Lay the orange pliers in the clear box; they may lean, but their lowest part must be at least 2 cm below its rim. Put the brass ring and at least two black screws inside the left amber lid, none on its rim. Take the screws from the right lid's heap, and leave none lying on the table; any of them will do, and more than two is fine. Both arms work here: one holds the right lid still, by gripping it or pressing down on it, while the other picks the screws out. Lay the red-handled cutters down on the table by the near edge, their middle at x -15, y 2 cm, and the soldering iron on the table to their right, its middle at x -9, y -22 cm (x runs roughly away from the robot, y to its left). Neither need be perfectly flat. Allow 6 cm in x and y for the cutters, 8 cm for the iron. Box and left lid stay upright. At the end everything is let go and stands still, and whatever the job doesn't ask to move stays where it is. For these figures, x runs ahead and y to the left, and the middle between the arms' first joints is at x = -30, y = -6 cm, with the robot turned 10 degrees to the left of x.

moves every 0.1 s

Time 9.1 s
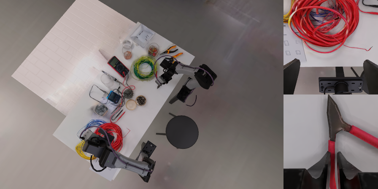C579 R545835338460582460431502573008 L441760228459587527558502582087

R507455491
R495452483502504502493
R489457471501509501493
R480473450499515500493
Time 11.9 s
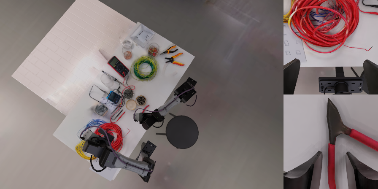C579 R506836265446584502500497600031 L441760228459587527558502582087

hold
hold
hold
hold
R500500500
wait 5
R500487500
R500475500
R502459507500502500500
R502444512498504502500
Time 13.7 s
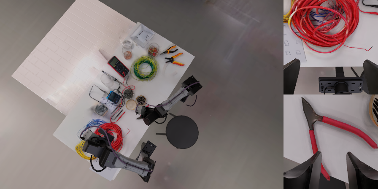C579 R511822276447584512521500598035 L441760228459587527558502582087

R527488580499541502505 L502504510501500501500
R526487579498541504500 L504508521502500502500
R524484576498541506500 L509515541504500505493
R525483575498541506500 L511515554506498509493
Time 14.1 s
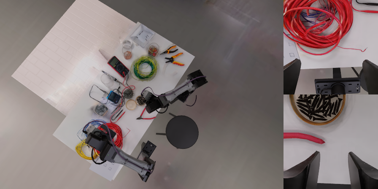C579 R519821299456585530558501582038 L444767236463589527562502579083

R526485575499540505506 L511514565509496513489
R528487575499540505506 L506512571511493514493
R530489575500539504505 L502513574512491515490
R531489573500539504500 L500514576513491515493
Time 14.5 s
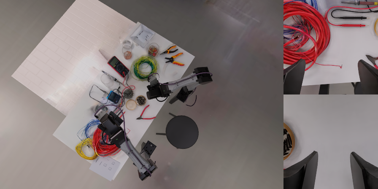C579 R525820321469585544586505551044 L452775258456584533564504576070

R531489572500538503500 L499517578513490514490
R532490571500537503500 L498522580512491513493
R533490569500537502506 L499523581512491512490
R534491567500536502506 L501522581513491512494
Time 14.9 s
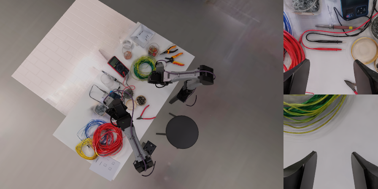C579 R532819344488585552599507512048 L457785282448577537563505577058

R533491565499535502506 L502520581513492512490
R532490563499535502500 L503519581514492513493
R529489562499534503500 L503517582514493513490
R524489561498534503500 L502511586516493513494
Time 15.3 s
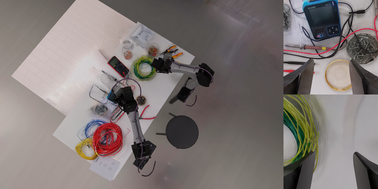C579 R543819366509585552596507472052 L462799304441571539562508578047

R522489561498534504505 L497509586517494513491
R521489561498534504505 L494512584517494513494
R522489560498534505505 L489516570515495511493
R523489559498534505500 L486517560513495509500
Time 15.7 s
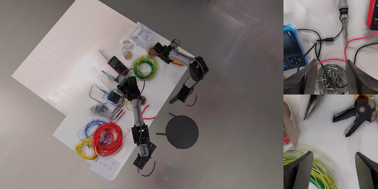C579 R549818388526586544578508438057 L462809327435561544560507580037

R524491559497535504500 L481515548511496506500
R524494557497535504500 L478513544510496505500
R521505545497531503500 L474516537508497504500
R519514532497526503500 L470520532506497504500
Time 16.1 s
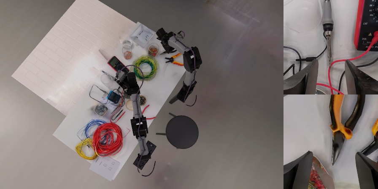C579 R555820409537587532552509415058 L458818338433557547559504581036

R513522513497517502500 L468523525504498503500
R507525504498510502500 L469522523503499503500
R502513500500505502500 L480511518503500503500
R501506500501503503500 L489501516504501502500
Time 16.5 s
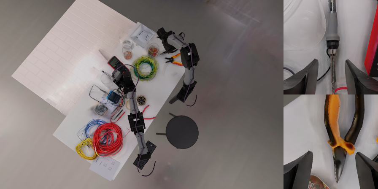C579 R557828410540588526544506410058 L451827341430557544556505583036

R500500501501503503500 L496494513504502502500
R500499501501502503500 L497492513505502502500
R501499501501502502500 L498493512504502502500
L498494511504501502500
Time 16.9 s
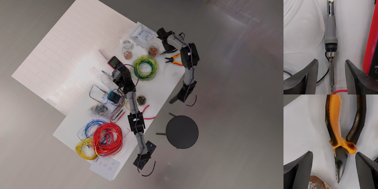C579 R557828411540588526543507410058 L450826343430555546557504582036

R502498500 L498495509503501501500
R502498500 L499499506
R501497500 L499502502
R500497500 L500504500
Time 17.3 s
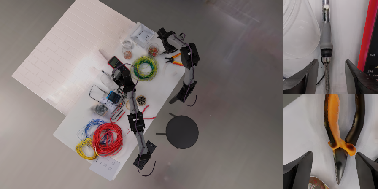C579 R558829410539588525542507409058 L450825345430554547557502582036

R500497500 L500503499
R500497500
R499496501
R499496501
R499496501
R505502502499500500500 L497504499499500500500
R512508503497501499500 L493508499498499499500
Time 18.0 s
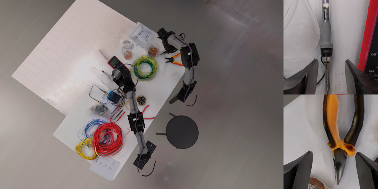C579 R558829411539589525541507409058 L450825345430554547558502582036

R513514502495501498500 L494514498497499499500
R511520499494500496500 L495518496495499499500
R505525495492498495500 L498522493494499499500
R503531492490497495500 L500522493494500499500
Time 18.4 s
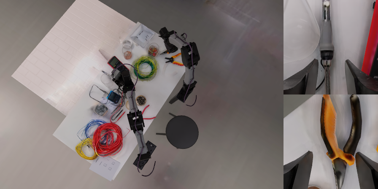C579 R561831411541589521538505408058 L448830345430555546557503582036

R503526493492497495500 L500522491493500498500
R502518495494497497500 L501521490493500498500
R502517495494497497500 L501517491494500498500
R502517495494497497500 L500513492495500499500
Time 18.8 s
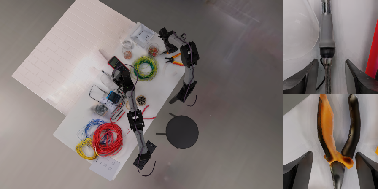C579 R561832411542589520538503408058 L449833345431557545557505582036

R502517495494497497500 L500510492495500499500
R502517495494497497500 L500509492495500499500
R502517495494497497500 L500509492495500499500
R502517495494497497500 L500509492495499499500
R502517495494497497460 L500508492496499499464
R502517495494497497460 L500507493497499499464
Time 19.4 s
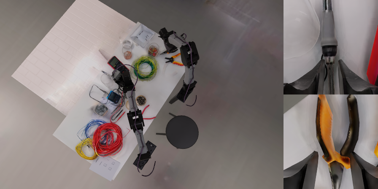C579 R561833411542589520539503408031 L449834344431557544558506582016

R501517496495498497460 L500506494497500499483
R502516494494498497480 L500506494497500499487
R504516490493498496491 L500506494497499499487
R505514486492499496500 L500506494497500499487
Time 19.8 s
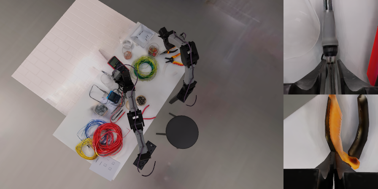C579 R560833413541588523540505408000 L449834344431557544558506582014

R505513487492499496500 L500506495
R505513487492499496500 L500505495
R505513487492499496500 L500505495
R505513487493499496500 L500505495
R505513487493499496500 L500505496
R505513487493499496500 L500505496
R505513487493499496500 L500505496
R505513486493499496500 L500505496
R505513486493499496500 L500505496
R505513487493499496500 L500505496
R506513487493499496500 L500505496
R505513487493499496500 L500504496
R505513487493499496500 L500504496
R505513487493499496500 L500505496
R505513486493499496500 L500504496
R503504491496499498500 L500494500500501500490
R501495495499499500500 L500483503502502501490
R499486500502500501500 L500472506505503501490
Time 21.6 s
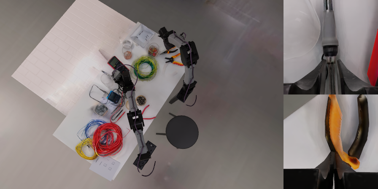C579 R560833413541588523540505408000 L449834344432558544558506581014

R497477504505500503500 L500461509507504502490
R497478503505500503500 L502445512510505503490
R498479503505500502500 L504428517514504505490
R497479503505500502500 L506409522519504506490
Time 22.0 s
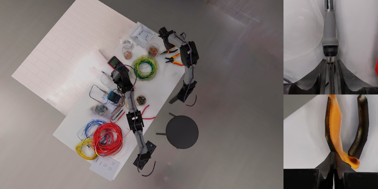C579 R560832413541588522540505408000 L448834341434562543560509580014

R497479503505500502500 L508392528524504507490
R498479503505500502500 L507375531529503508490
R498479503505500502500 L507361532533503509490
R499481499503499502540 L516359527535502510490
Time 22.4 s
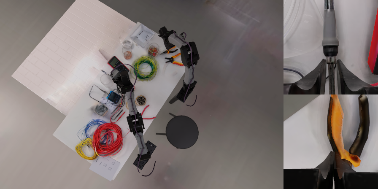C579 R560830414540588525540508409006 L449822341435560546561506579014

R501488495501499500540 L526361521535501510490
R502496493498499499540 L543381510532501509490
R503502492497499498538 L558401504529500508490
R504502493497499498532 L564419500527499507490
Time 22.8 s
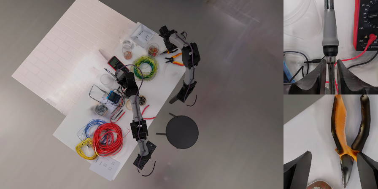C579 R560827414539588527540510409069 L462808336435557551565506576014

R503503493497499498515 L564426501529497507490
R503503493497499498500 L564430502529507506490
R503502493497499498500 L566431502529517505490
R503502494497499498500 L570432505529526503490
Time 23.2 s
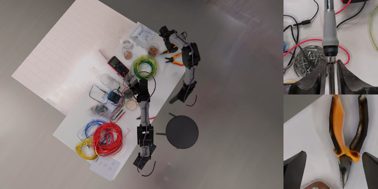C579 R560827413539588526540509409076 L482813324440559555573511568014

R503501496 L576432512529533502490
R502501498 L583435518529537500490
R501501499 L588439519527540500490
L589444518526541499490
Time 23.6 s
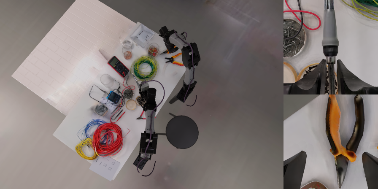C579 R561828412540588525541507409076 L504817316464562570592510538014

L589447516525541498490
L582453517525540497490
L576458518525539495490
L566465520525538494490
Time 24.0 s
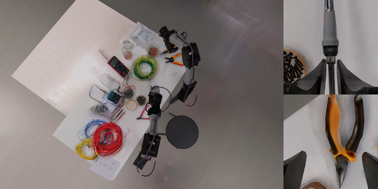C579 R561828412540588525541507409076 L523826309493568573600509501014

L560470521525537494490
L553471525526533494490
L549475528525530494490
L540469530524522494490
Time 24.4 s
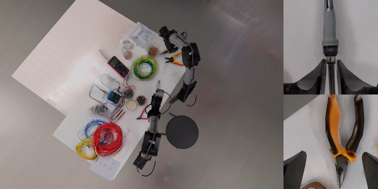C579 R561828412540588525541507409076 L531832305514568572597505477014

L532464529523515495490
L526458529522510495490
L523457530522507495490
L522456530522506495490
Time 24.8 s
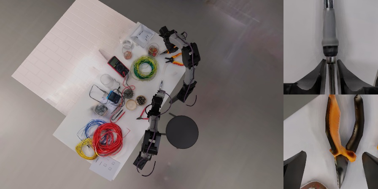C579 R561828412540588525541507409076 L534834305522567571595504468014

L521456531522505495490
L519457530521504495490
L515459529520502496490
L510462527518501496490
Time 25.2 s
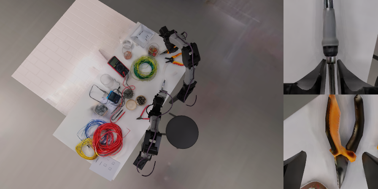C579 R561828412540588525541507409076 L537832306526563573593504464014

L506465525517500496490
L504468523515499497490
L503471519512499497490
L502476515510499498490
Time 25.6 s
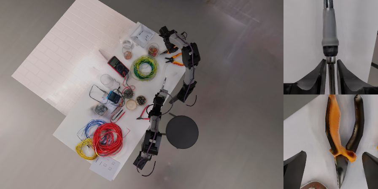C579 R561828412540588525541507409076 L538828310527557578593505464014

L501480512508499498490
L501484509506499499490
L500489506504499499490
L499494503
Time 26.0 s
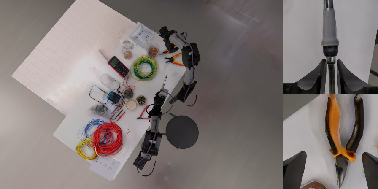C579 R561828412540588525541507409076 L539823313528551581593506465014

hold
L499502499
L499503498
L499503498
L499503498
L499503498
L499503498
L499503498
L499503498
L499502498
R501507498498500499500 L499509497497500501490
R501514497496500498500 L499516496495500501490
R502519495495500498500 L498523495494500501490
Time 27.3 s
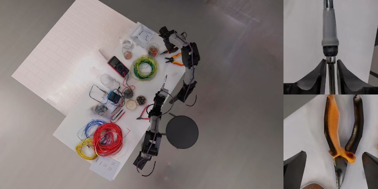C579 R561830412541588523541505409076 L539823313528550582593506465014

R502521495494500497500 L498529494492500502490
R502519495495500498500 L498536493491500502490
R502519495495500498500 L498542492489500503490
R501513496497500498500 L498540492490500502490
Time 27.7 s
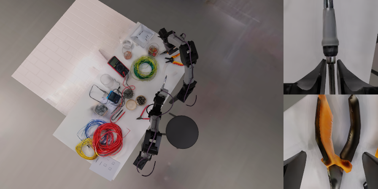C579 R562835410543588518541499409076 L539826312527553580593506464014

R500508498 L498532493491500502490
R500504499 L498525494493500502490
R500503499 L498523494494500502490
R500503499 L498523494494500502490
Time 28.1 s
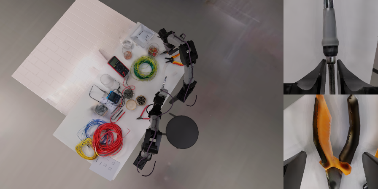C579 R562836410544588517541498409076 L539828312527554580593506464014

R500502499 L498523494493500502490
R500502499 L498521495494500501490
R500502499 L499515496496500501490
R499502500499500500460 L499507498498500500523
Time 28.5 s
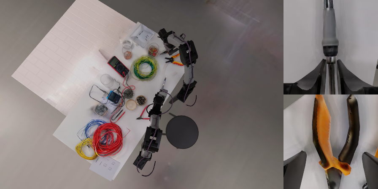C579 R562836410544588517541498409068 L538833311527558577593505464015

R499502500499500500460 L499502499499500500523
R499502499499500500460 L500500499499500500519
R499502500500500501460 L500500500
R499502500500500501460
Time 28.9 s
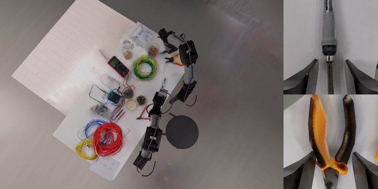C579 R562836410544588517541497409049 L538833311527558577593505464036

R499502500500500501460
R499502500
hold
hold
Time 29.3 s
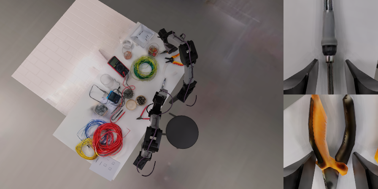C579 R562836410544588517541497409049 L538833311526559576593505464036

hold
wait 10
R501491500502500502490 L500489501503500499500
R503480501505500503490 L501478503506500499500
R505467501507500504490 L501465505509500498500
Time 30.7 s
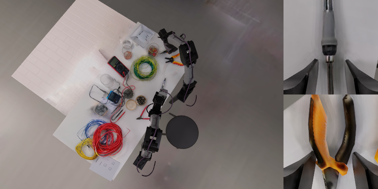C579 R562836410544588518541499409049 L538833311526559577593505464036

R506455501508500504490 L501451507512500497500
R506432502509499504490 L496444505513497497500
R506411503511500504490 L492446501512493497500
R508395501510500503490 L478466489505483497494
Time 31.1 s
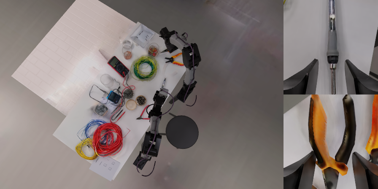C579 R562824410541588523541505409049 L538819313526549583594506467035

R508386502510500502490 L465486478498474497493
R501396504510496500490 L454504468492468497490
R495411502509492498490 L449512464489464497494
R480435507511482494490 L447512464489462497491
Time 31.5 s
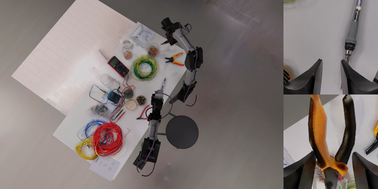C579 R559800415537587533545515412049 L528818307504553585600503494024

R466451513513473491490 L444511463490461497494
R451465523515467489490 L443511462490461497491
R442471537518465490490 L443512459490460497495
R436473549522465492490 L449512460490464498493
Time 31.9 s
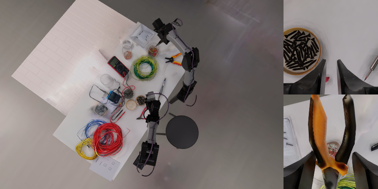C579 R544798417530582548573512433049 L513821300477561575596501529014

R433471553524464493490 L454511462491467499500
R430466555526464495490 L468507471494477500500
R427460557527464496490 L480501479497485500500
R427460557527464497490 L488497487499491501500
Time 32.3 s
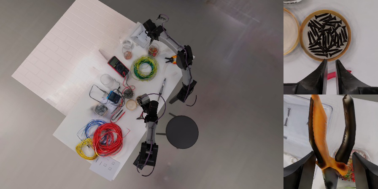C579 R524802428515574565594511467049 L505824294463567565588503547011

R428461555527463498490 L491495490500494501500
R438470546523468499490 L492493492501496501500
R445476539519473501490 L493493494501496501500
R456483532513482502490 L494494495501497501500
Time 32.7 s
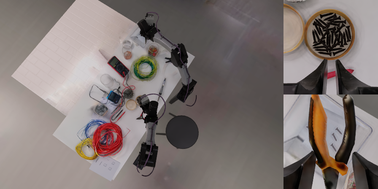C579 R511809437500568573600503497049 L504823293461566564586503550011

R463488527509489503490 L496498495
R471491522507494504490 L498502495
R477493517506496504490 L499503496
R482482514507497505490 L499503497
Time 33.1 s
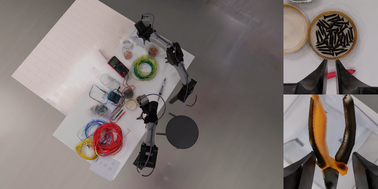C579 R507820440501571570600497502049 L503822293459566563586503552011

R482470514508498507490 L500503497
R482460514510498509490 L500503498
R482457514510498510490
R483459513509498509490
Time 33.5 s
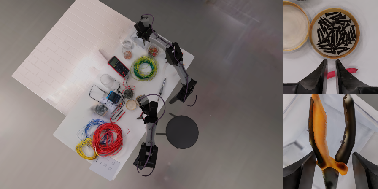C579 R507821441501571570600496503049 L503823292459566563586504552011

R483459513509498509490
R485462512509498508490
R490472508507499506490
R494481504504499504490
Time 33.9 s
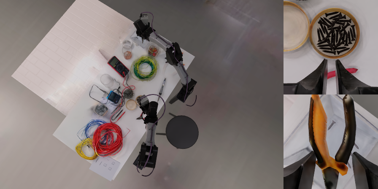C579 R504816443497568574600501504049 L503823292459566563586504552011

R497483502503500503490
R498484502503500503490
R499486502503500503490
R499487501502500502490
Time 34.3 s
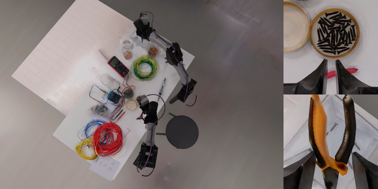C579 R503814444495566575600502505049 L503823292459566563586504552011

R500490501
R501496500
hold
hold
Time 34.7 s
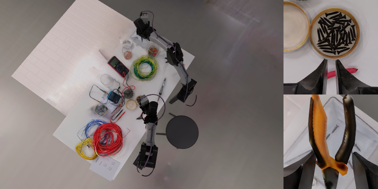C579 R503812444494565576600504505049 L503823292459566563586504552011

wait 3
R501509498499500499490
R502516496498499498490
R503523495497498497490
R503530494496498496490
R504534494495498495490
R504535495495499495490
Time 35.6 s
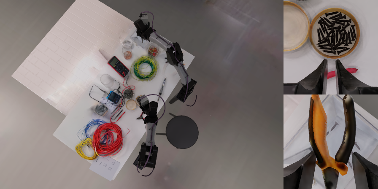C579 R503814443494566575600502506049 L503823292459566563586504552011

R504539495495499495490
R504545494494500494490
R505551494493500493490
R505555494492500493490
